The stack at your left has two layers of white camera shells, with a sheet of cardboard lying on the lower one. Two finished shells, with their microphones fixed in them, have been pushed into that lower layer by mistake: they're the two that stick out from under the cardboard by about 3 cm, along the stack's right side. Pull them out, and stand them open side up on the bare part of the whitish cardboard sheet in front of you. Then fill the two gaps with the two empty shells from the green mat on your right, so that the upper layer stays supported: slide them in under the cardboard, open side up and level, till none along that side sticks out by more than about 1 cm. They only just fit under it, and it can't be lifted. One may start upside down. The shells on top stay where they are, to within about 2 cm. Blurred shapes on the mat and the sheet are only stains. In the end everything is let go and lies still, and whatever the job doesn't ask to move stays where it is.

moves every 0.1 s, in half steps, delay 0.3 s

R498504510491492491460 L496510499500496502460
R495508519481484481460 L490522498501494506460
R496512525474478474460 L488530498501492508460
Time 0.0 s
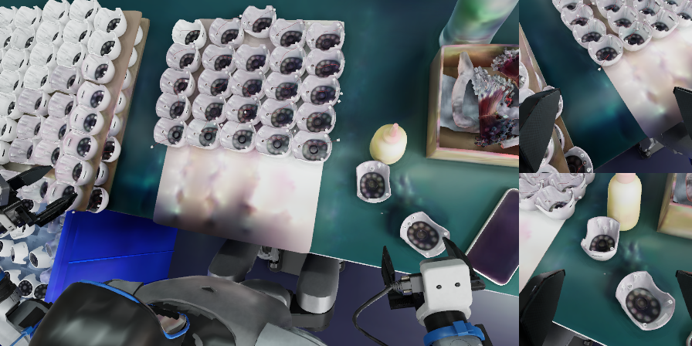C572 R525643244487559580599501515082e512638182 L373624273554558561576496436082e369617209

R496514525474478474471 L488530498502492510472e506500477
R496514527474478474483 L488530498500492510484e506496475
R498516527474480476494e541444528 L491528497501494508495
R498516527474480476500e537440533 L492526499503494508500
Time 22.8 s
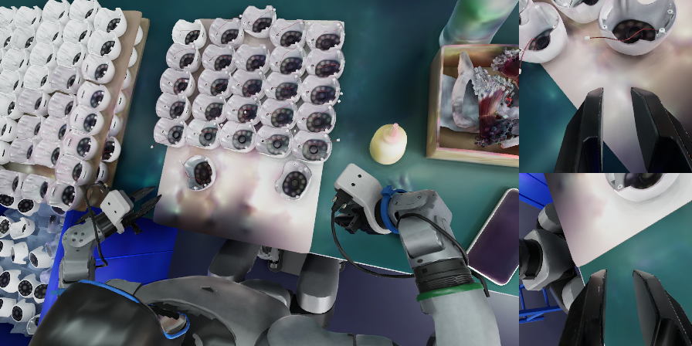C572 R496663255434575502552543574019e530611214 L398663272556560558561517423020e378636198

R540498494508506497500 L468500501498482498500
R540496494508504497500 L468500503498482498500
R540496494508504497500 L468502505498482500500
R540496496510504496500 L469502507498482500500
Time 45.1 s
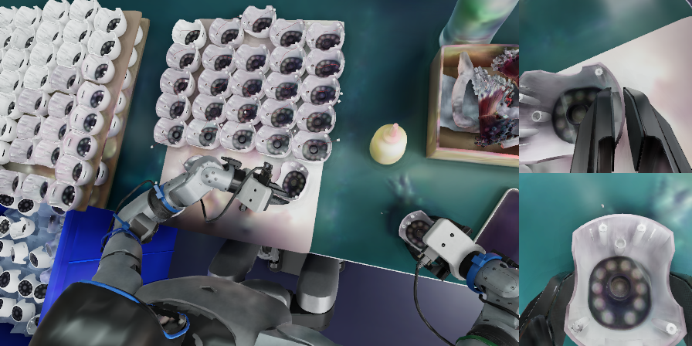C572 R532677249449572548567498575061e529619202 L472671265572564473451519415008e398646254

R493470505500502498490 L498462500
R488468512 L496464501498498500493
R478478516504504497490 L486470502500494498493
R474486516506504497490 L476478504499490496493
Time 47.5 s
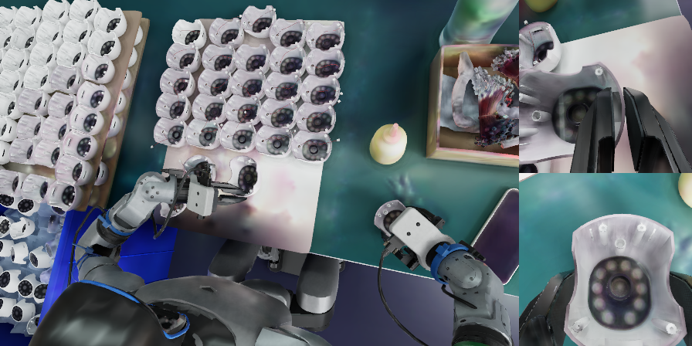C572 R521672254456574551570492571061e529606201 L453658267581558494476524406008e380641240

R491498505 L472492504501490494493
R490498504 L474494502501490496493
R491500505500500498490 L474492504503492495493
R489498508 L472492504501490496493
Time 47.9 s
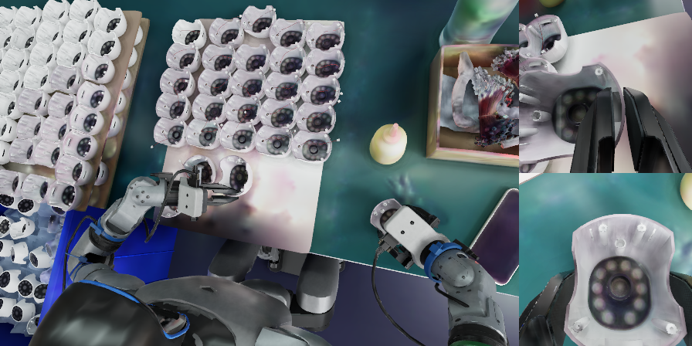C572 R520672255458575552570491571061e528605202 L448657267583556500483525405008e377640234

R491498505499500496490 L474494504502492498493
R491498505 L472494504502490498493
R489498506501502496490 L468496503502490498493
R489498506 L474496502500490498493
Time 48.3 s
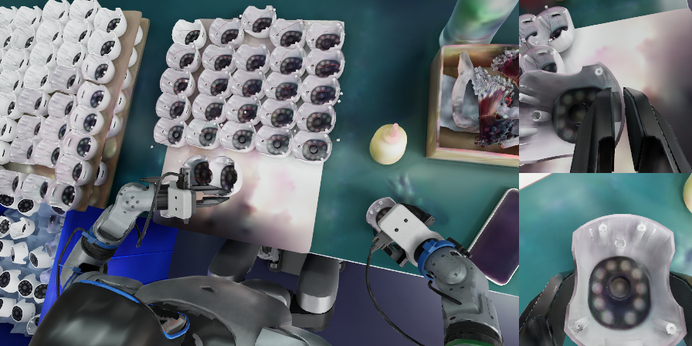C572 R518672256459575552571491570061e528604202 L443657267584554505489527404008e375639228

R489498506 L474494504499490496493
R489500506 L472496502499488494493
R491498505 L476496502499492496493
R483498509502500498490 L474496504501490496493
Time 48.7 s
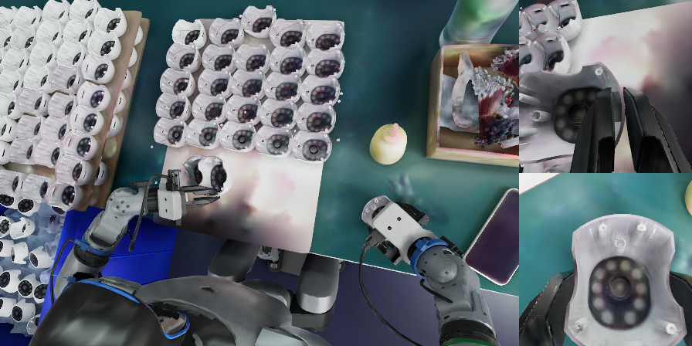C572 R516672256461576552571490569061e528603202 L438656268584553511495528404008e374637223

R478498512503502495490 L472496502499490496493
R479498511 L474498500497490496493
R483498509 L474496502499490496493
R485498508501500496490 L470498501499488496493
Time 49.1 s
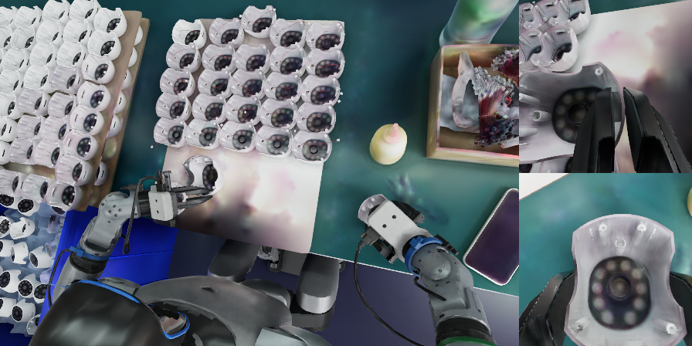C572 R514672257462576553572489568061e528603203 L434656268584551516501528404008e373637219

R489498506 L478500499498490498493
R487498506 L476498500498490498493
R487498508502500498490 L474498500497488496493
R487498506 L478498499497492496493
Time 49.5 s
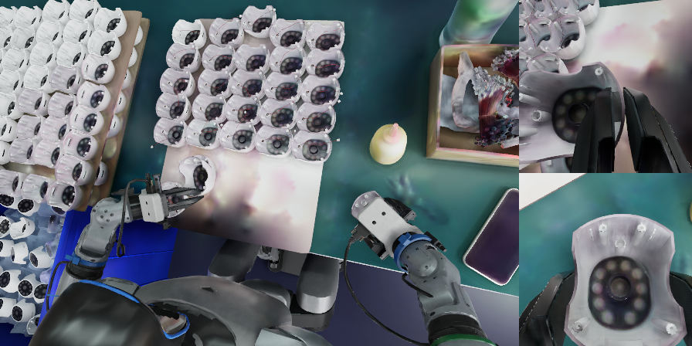C572 R512672258464576553573487567061e528603203 L429655269584550522508528404008e374637214

R481498507502502498490 L476498500497490496493
R474498512 L471500498497488496493
R478498512 L477500497498490498493
R479500509502502498490 L476498500498490498493e499488482
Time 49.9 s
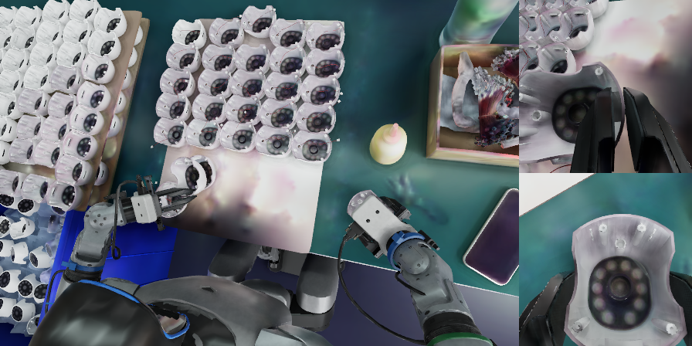C572 R510672259466577554573486567061e528603203 L425655269583549527514529405008e374637211

R481498509 L471500498498488498493
R475498510502504498490 L467500497497486496493
R477498510 L467500499497484496493
R475498510502504500490 L465500499495484497493
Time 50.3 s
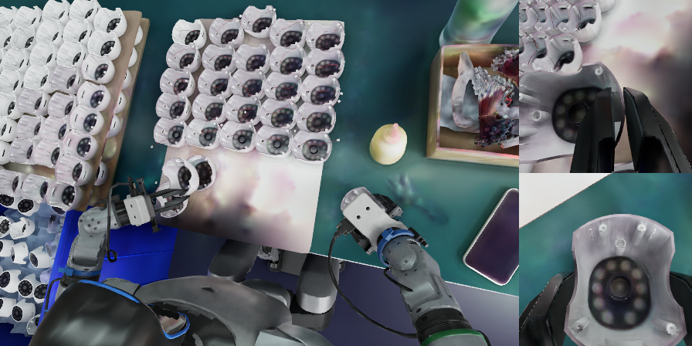C572 R507672261468577555574484566061e529604203 L421655269582548532520528406008e375636207

R477498510502504500490 L467500499496484499493
R479498507 L467500497496484499493
R481498505500504500490 L465502495496482499493
R484498504 L469502497496484499493
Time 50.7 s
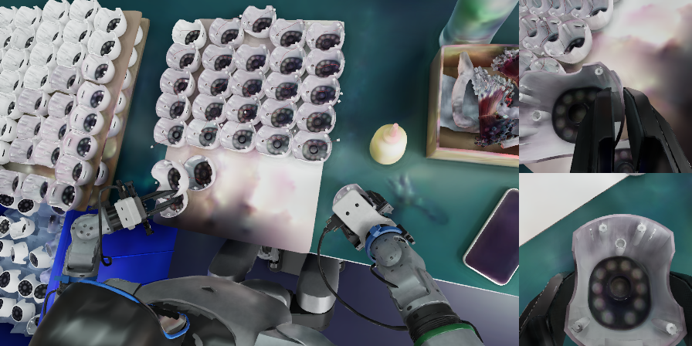C572 R504672262470577556575483564061e529606204 L416655269579548538528528408008e375635204

R484498504 L469502497496484499493
R484498504500502500490 L467500497496482499493
R484498504 L469502497495484497493
R477498506500504500490 L467502497496482499493
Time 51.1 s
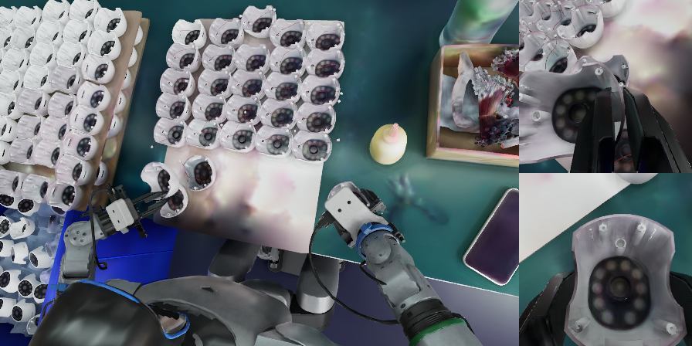C572 R501672264472577557577482562061e529609204 L410655269575548546537527411008e377635200

R471498509502506500490 L465504495494480499493
R475500506 L473504494494484499493
R476500504500506500490 L473504496494484499493
R475500508500508502490 L469504495494482499493
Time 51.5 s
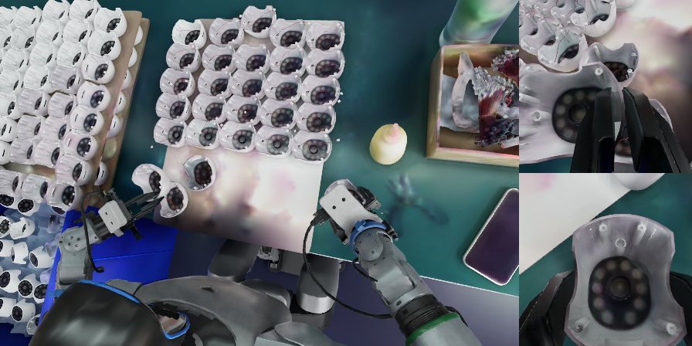C572 R499672265474577558578481559061e530611205 L405655269570548552546526415008e378634197

R475498506 L473504494494484499493
R477500506500506502490 L471504494494482501493
R471498509500508502490 L469506493492480501493
R463496510501512504490 L464506491492478501493
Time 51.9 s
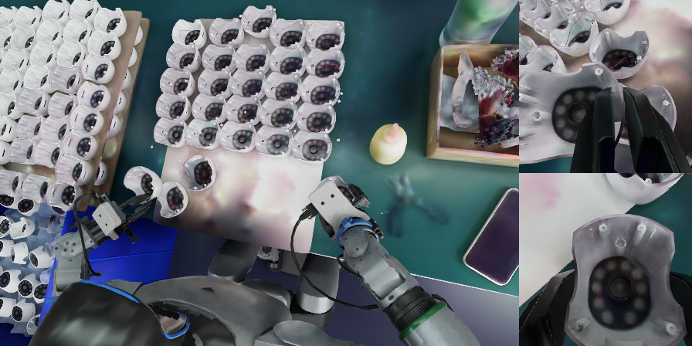C572 R495672267477577559581482556061e530616208 L401655268565549558553524419008e379633195

R467498507500514502490e489550522 L464506491492478501493
R467500507499516504490e485552523 L464506491492476501493
R467496511501516504490 L464506491490476502493
R470492513503518504490 L466506491490476502493
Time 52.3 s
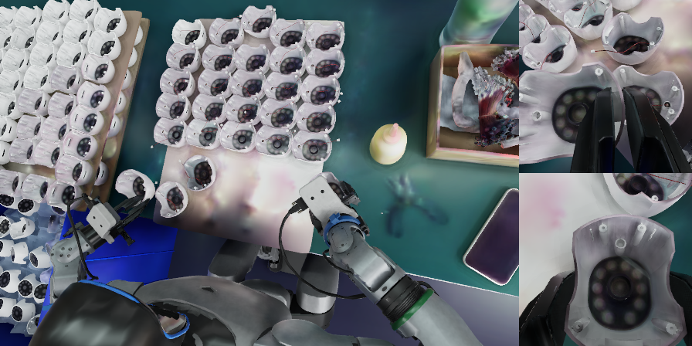C572 R490672268480576561585482550061e529622211 L396656268558552563562523425008e380632192

R469496511501520506490 L466506491490476502493
R469498509499522508490 L466506491490476502493
R469498511502524510490 L464506491490476502493
R473496510501520508490 L464508489490476502493
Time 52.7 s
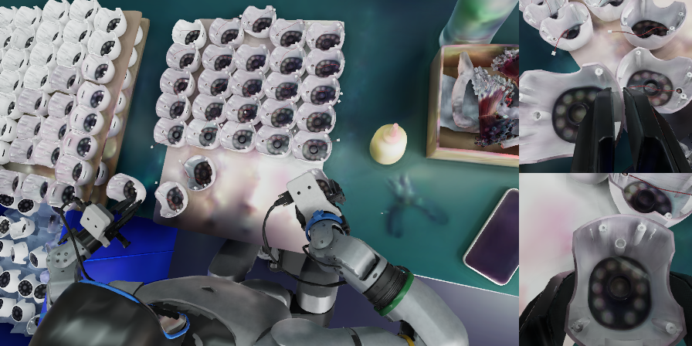C572 R485672271485576564590485540061e526630215 L390657267548555568571521433008e381631190

R477494510503516506490 L464508487490476504493
R483494507503512506490 L466510487490476504493
R481496505501510506490 L466510489492478501493
R485494506501506506490 L474508490492484501493
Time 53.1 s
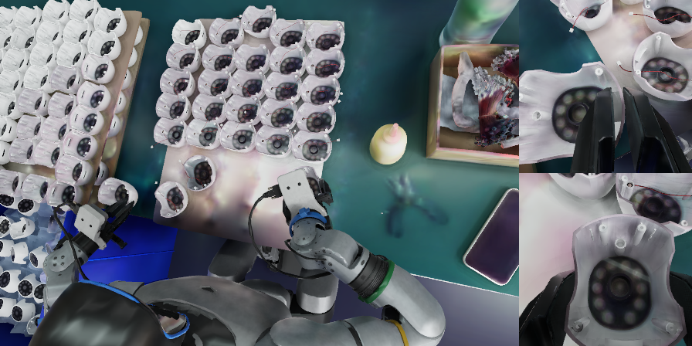C572 R480672272490575565596489527061e521637219 L385658266538558572579520442008e382630188

R481494507501508506490 L474508490492484501493
R479494507503512508490 L474510490492484501493
R473494508504514510490 L476508490492484501493
R483494507503510506490 L480508491494488501493
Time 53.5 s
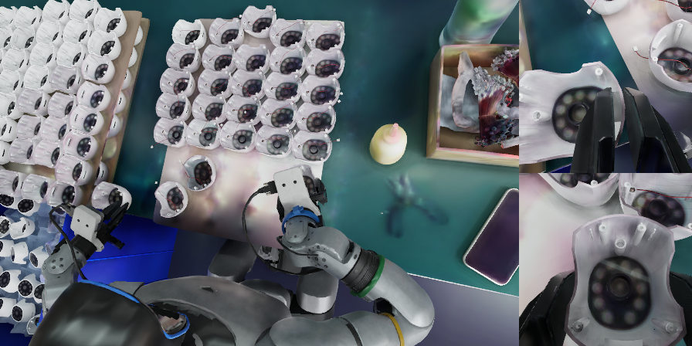C572 R478672273493575565597491521061e519640221 L380659265529561574585520451008e383629187

R487498506503506504490 L482510491494492501493
R487500506503504504490 L485514492496494501493
R483500507505504505490 L483516493496494501493
R487498506505506503490 L485516492496496501493
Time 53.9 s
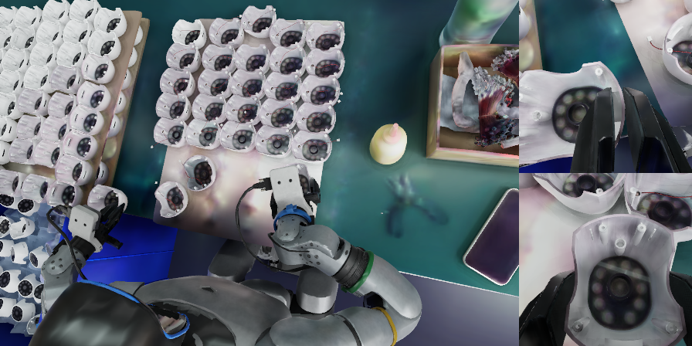C572 R475673274496575566599494514061e515643222 L377660265523562575588519456008e383629187

R488498504505504503490 L485514492494496503493
R488498504503504504490 L487514492494496503493
R488498504 L489512492494496503493
R488498504 L487512492496496501493
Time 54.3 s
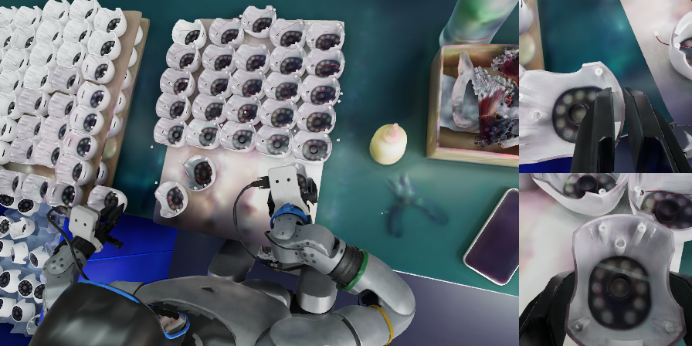C572 R474674274497575566599495511061e514645223 L376661265523562575589519458008e383630187

R492498503 L487512492
R490498504 L487512492
R490500502 L489512492494496503493
R490500502 L489512492494496503493
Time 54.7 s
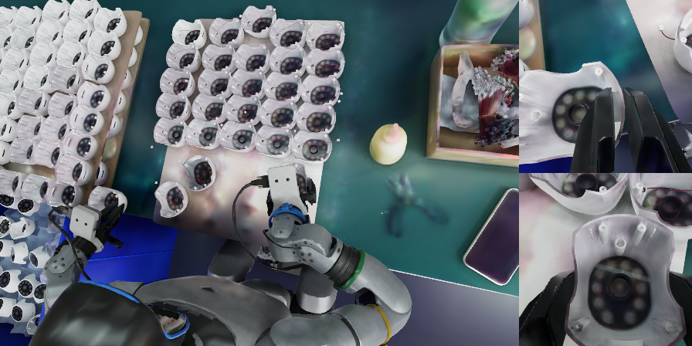C572 R474675274498575566600495508061e513646223 L375663265521563575589519459008e383630188

R490500502 L489512492494496503493
R490498504 L489512492
R490500502 L487512492
R490502502e491510493 L487512492
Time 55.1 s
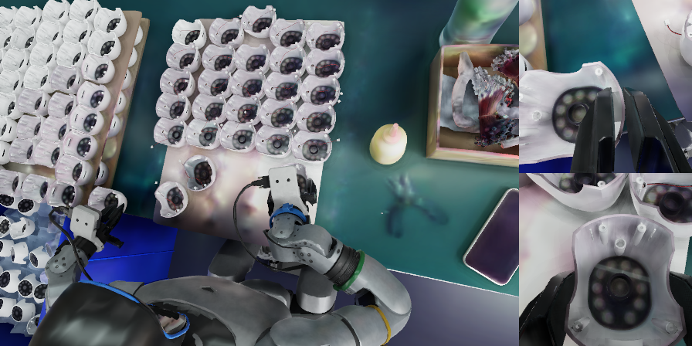C572 R474676274498575566600495508061e512646222 L374664265520563575590519460008e383631188

R490502500 L489510492496496501493
R491502497 L491508491
R493502497 L493506491
R493502497 L493506491
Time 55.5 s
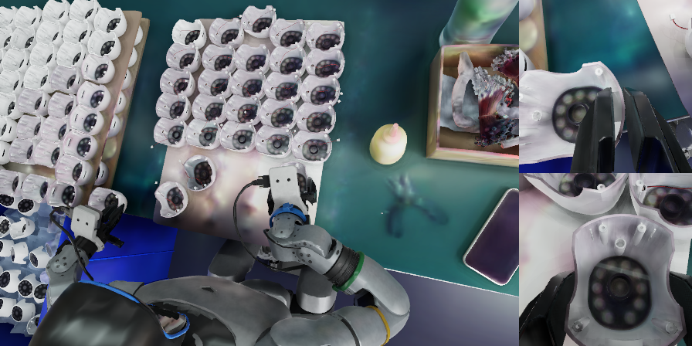C572 R474676275498574567600496507061e512646222 L373665265520563575590519461008e383632188

R493502497 L493504491
R493502497 L493504491
R493502497 L493504493
R493502497 L495502497
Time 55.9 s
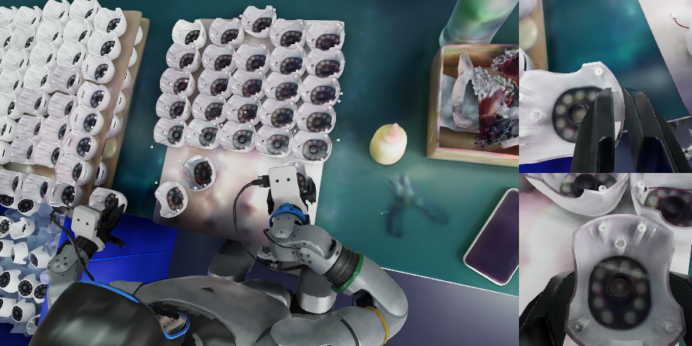C572 R473676275498574567600496507061e511647221 L373665265520563575590519461008e383632188

R493502497
R493502497
R495502497
R495502497
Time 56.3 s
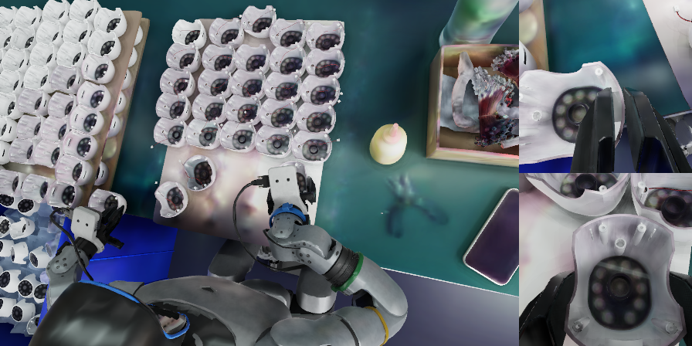C572 R473676275498574568600496508061e511647221 L372666264519564574591518462008e383631188

R495502497
R495502497
R495502497
R495502497
R495500497
R495502497
R495502497
R495500497
R498500498
R498500498500500502521 L500500498495506491493
R497500496500500502521 L498500498487510480493
R500494498500500500518 L498500498483512470493
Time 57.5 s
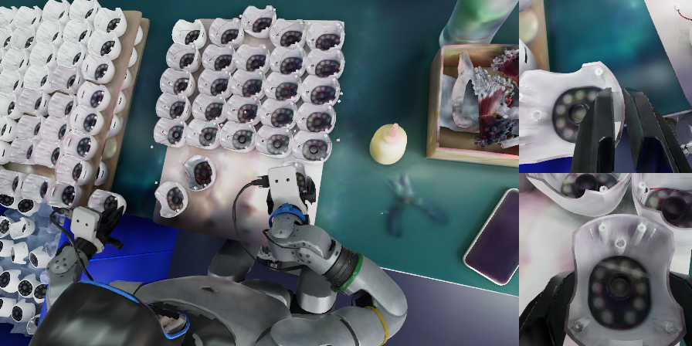C572 R473676275498574568600495508061e511647221 L372666264518565574591518462008e383631188

R507478505506504499500 L498498498483510466493
R505476503 L493496497488504463493
R504476501 L490492500492500461493
R508472499 L488494502495498466493
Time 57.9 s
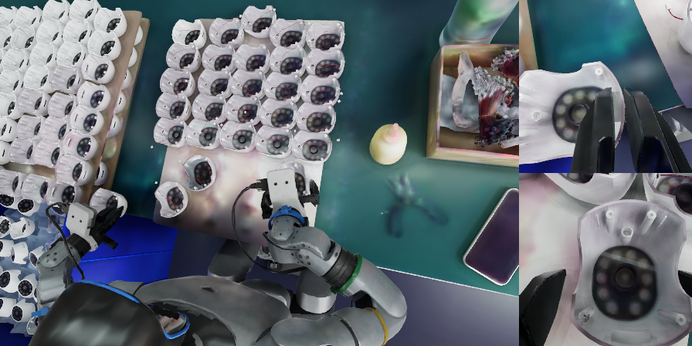C572 R472677274496575566599497510081e511648221 L372666264530568567589506454008e379629192

R508466497 L486494502496498474493
R512462496507498503500 L482496503498498484493
R514462498507496509500 L478498503501498492493
R521466503511492519500 L481494505
